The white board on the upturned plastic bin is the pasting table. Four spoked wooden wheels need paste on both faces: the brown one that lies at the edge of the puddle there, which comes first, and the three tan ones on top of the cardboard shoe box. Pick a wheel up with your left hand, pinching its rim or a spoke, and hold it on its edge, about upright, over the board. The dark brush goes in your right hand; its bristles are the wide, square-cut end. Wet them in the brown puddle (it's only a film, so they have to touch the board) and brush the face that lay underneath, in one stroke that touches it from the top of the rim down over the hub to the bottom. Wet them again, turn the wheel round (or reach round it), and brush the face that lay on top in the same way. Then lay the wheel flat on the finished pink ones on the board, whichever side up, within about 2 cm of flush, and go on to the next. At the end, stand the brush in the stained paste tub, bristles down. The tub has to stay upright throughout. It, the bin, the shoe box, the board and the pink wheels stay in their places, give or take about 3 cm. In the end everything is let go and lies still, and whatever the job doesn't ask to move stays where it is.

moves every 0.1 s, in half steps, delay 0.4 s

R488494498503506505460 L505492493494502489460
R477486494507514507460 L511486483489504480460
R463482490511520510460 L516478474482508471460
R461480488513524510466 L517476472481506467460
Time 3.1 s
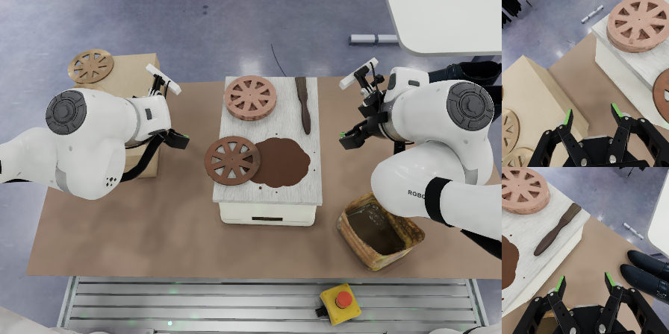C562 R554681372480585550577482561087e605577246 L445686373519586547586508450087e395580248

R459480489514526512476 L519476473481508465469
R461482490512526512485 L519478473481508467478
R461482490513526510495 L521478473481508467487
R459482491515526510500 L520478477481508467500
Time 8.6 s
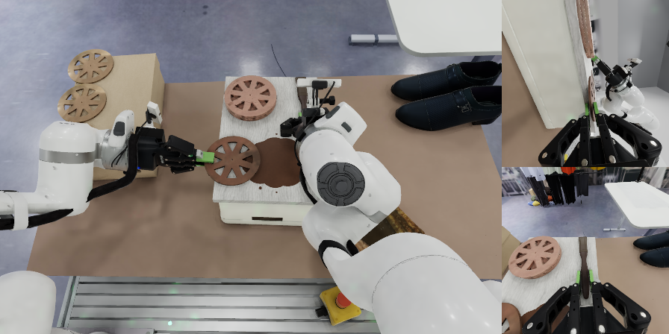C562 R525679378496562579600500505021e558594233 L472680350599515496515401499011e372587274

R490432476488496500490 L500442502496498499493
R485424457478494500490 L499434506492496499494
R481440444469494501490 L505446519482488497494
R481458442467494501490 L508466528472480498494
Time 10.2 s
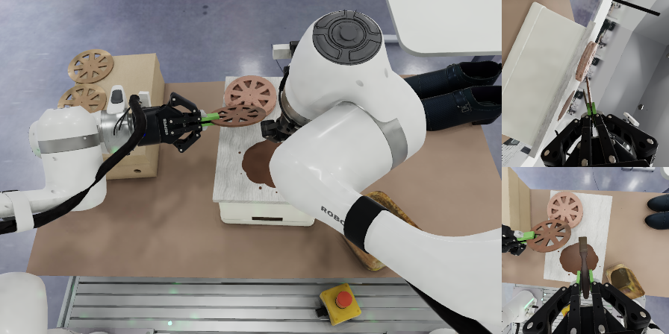C562 R514653344492597522599505514020e590581233 L477663367595517526499418557006e368587265

R504480476465494490490 L526480516466488497494
R505478479465496488490 L526480516464490498494
R504480485469496489490 L528476513464494498494
R503482484473496490490 L529476509464496498494
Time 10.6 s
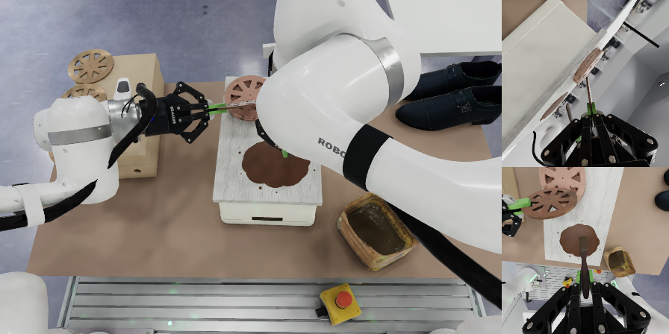C562 R513649336497600495598504517020e590578246 L480660372592523532490435576006e371586266

R501490492486498496490 L528478504462496498494
R498494498 L530476505464498498494
L520482503480500499494
R501500496 L516488503484500497494
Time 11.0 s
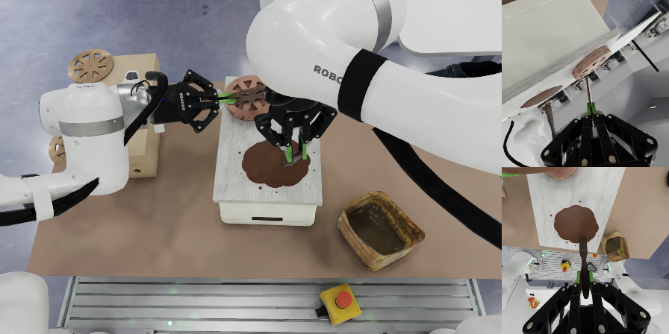C562 R515646332505596471598501520020e590578261 L486656374590530531483458589006e375584266

L514488498480498497494
L518484501482500499494
L514486502484502499494
L508492501492502499494
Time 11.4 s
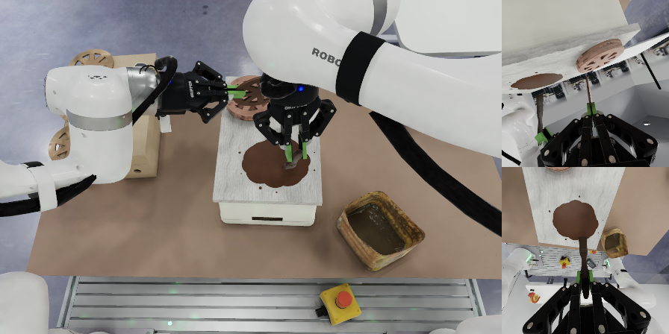C562 R515644332507595468598500520020e590579265 L490652375590535526481478596006e379583267

L508492501492500499494
L512490498488500498494
L514488498486500498494
L510490502488500498494
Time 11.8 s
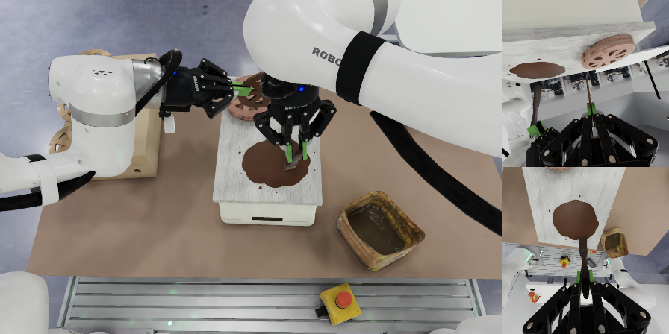C562 R515644332506595468598500520020e590579266 L493650375590537522480490598006e382583267

L506494501
L502496500
hold
hold
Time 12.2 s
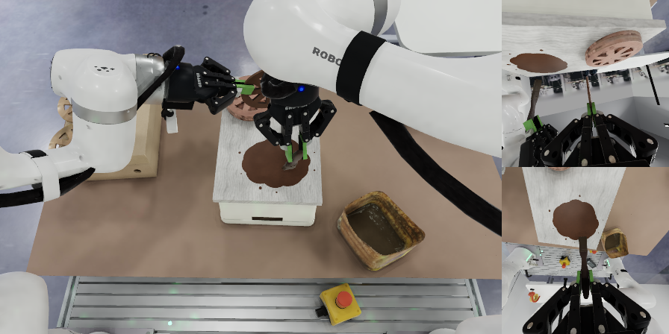C562 R515644331506595468598500520020e590579265 L495649375591538520479499598006e383583267

hold
hold
hold
hold
hold
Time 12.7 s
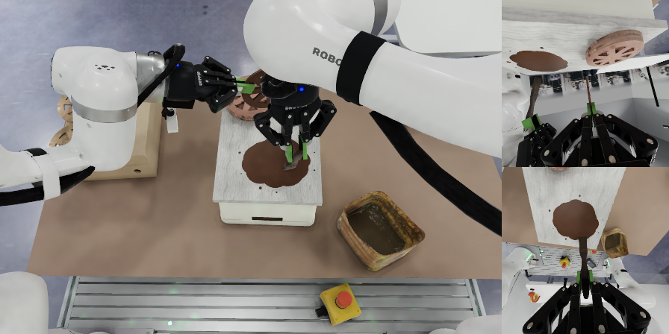C562 R515644331506595468598500520020e590579265 L495649375591538519479500598006e383583268

hold
R500510502
R500520502498498502490
R499526506
R497522508
R497510506
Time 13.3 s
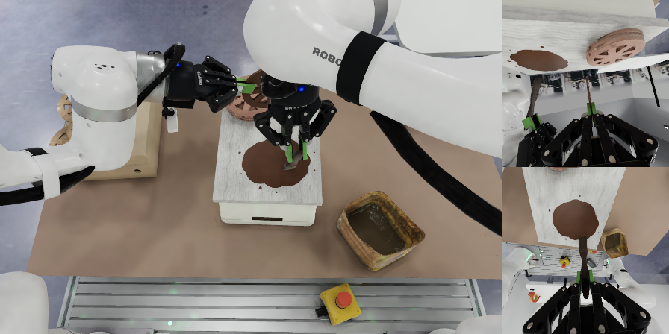C562 R515645331506594468598500520020e590579266 L495648375591538519479500598006e383583267

R499508504
R499510506
R499516508
R497516508
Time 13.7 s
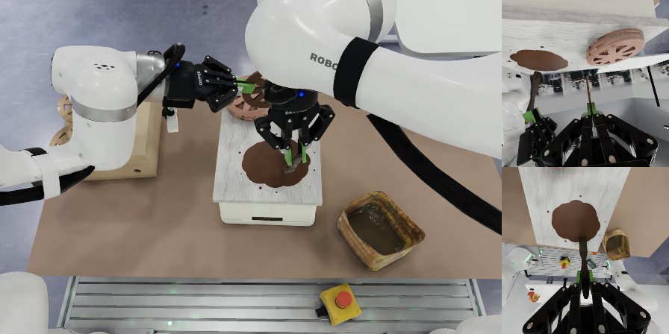C562 R515649332506594467598501521020e590579266 L495648375591538519479500598006e384583267

R497514508
R499512506
R499508506
R499508506
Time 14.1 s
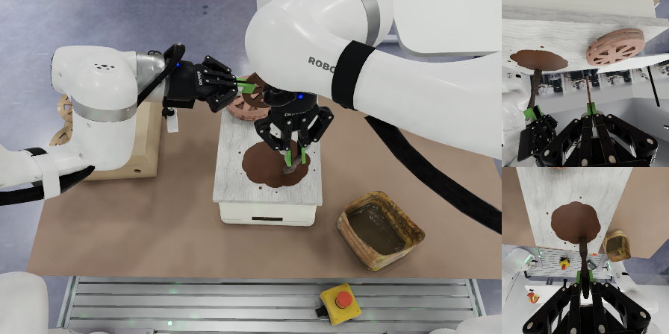C562 R515651333506594467598501521020e590579267 L495648375591538519479500598006e384583267

R499508506
R499508506
R499508506
R499508506
R499508506
R499508506
R500486500
R501464496504500501490
R499446504518500503490
R498442510532500505490
R497456518536500506490
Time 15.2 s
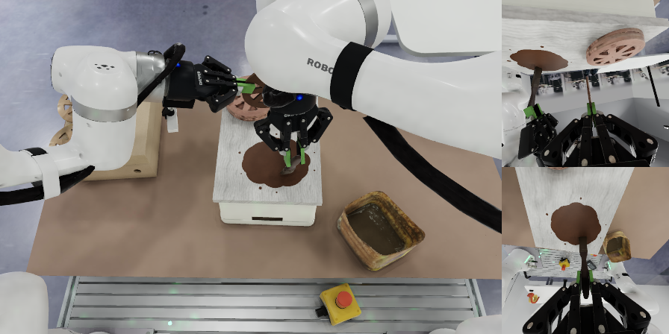C562 R514652333506594467598502521020e590579266 L495648375591538519479500598006e384583267

R499470522535500508490
R498472528533500507490
R498470524535500508490
R497466520536500506490
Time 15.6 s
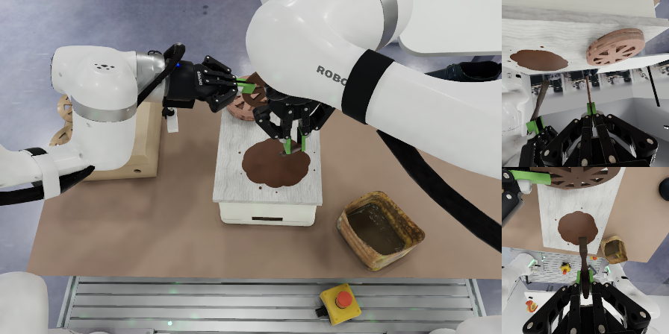C562 R514641335503598482598501521020e590578257 L495648375591538519479500598006e384583267

R498468524535500508490
R498470526533500507490
R496468526535500508490
R497472520532500505490
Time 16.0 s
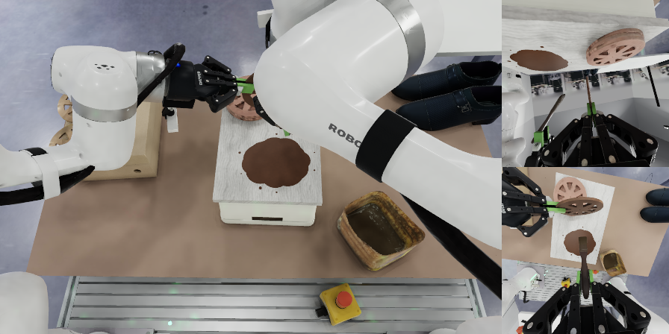C562 R513633340497600508598501521020e591579242 L495648375591538519479500598006e384583267

R497476516528500504490
R500490512514500502490
R499500506
hold
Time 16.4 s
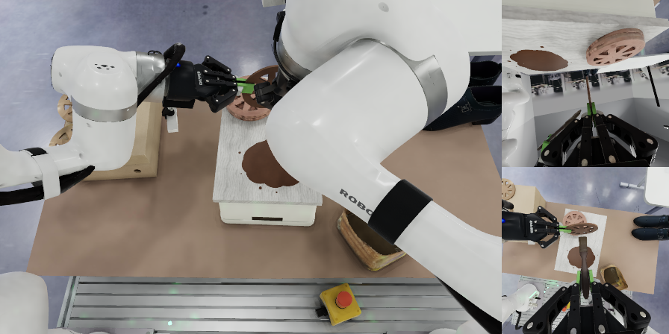C562 R512625345492594533598501521020e592581230 L495648375591538519479500598006e384583267

hold
hold
hold
hold
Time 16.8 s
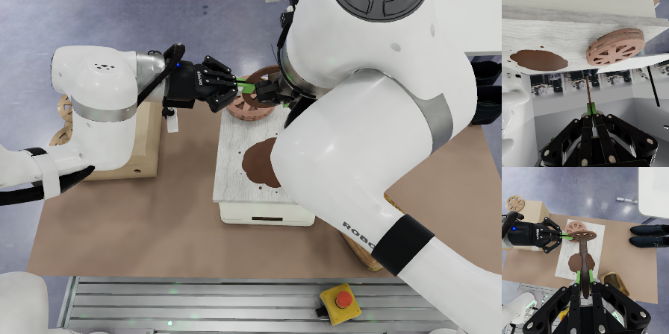C562 R512623346490590542598501521020e592583225 L495648375591538519479500598006e384583267

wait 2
R492504515
R485508530498500500490
R487512530
R495514517
R498520502
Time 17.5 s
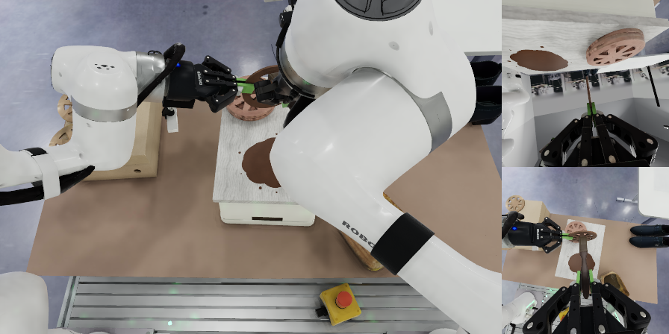C562 R512623347490590542598500522020e592583226 L495648375591538519479500598006e384583267

R498530502 L503498496
R499540504 L502500498
R501544504
R499548504
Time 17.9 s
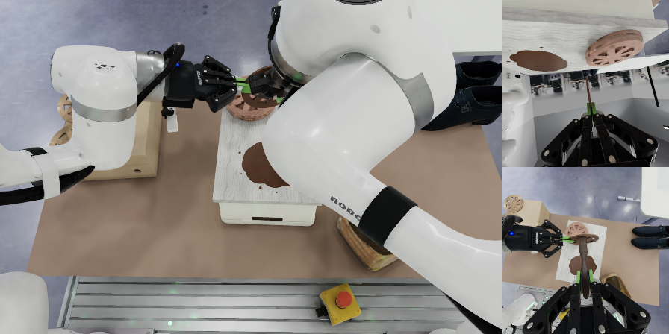C562 R510626351490591540598501522020e591581231 L495648375591538519479500598006e384583267

R499548506
R497548506
R497550506
R495552507
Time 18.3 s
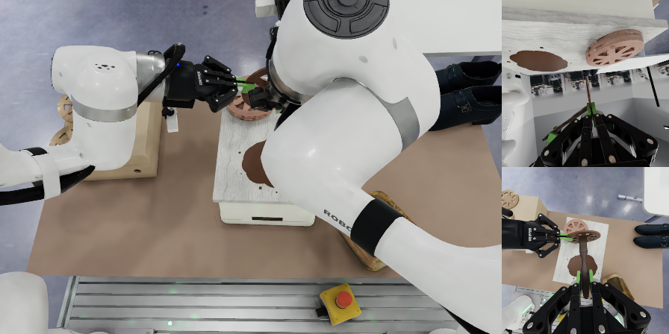C562 R510634351491591540598500522020e590581230 L495649375591538519479500598006e384583268

R497552508
R499548508
R499546508
R499540504
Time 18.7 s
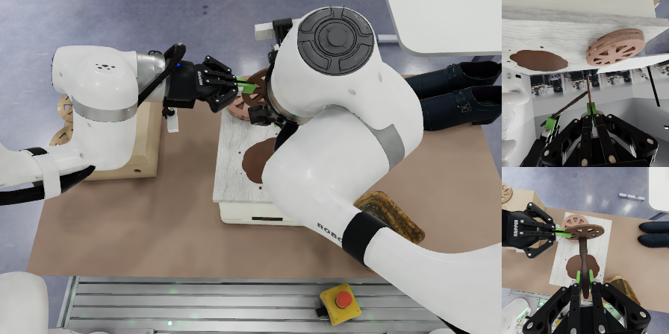C562 R509644350491591540598500522020e590581230 L495648375591538519479500598006e384583268

R501540506 L502494498
R507504483492500499490
R511478457479500495490 L495504505
R512462447469500493490 L495504505
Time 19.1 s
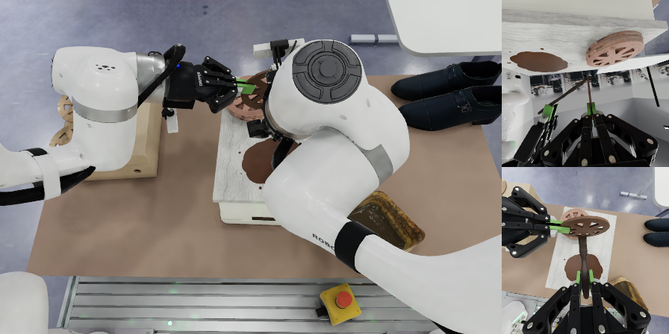C562 R508654350491591540598500522020e590581231 L495649375591538519479500598006e384583268

R513466456466500495490 L497502504
R511484469464500494490 L497502504541516509494
R508486477464498494490 L500502502582534517494
R507484481465498492490 L500500502592538519494
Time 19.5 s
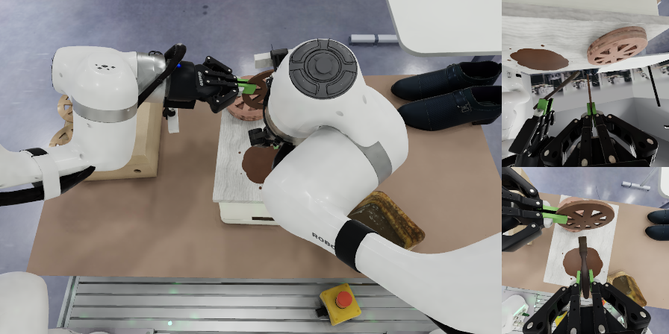C562 R509654345493595531598500521020e590581233 L496648374591537519480500598006e383583267

R509482483465500492490 L500500502592538519494
R507482481465500492490 L500500502592538519494
R507482481464500494490 L500500500593538517494
R507488483466500495490 L500500500593538517494
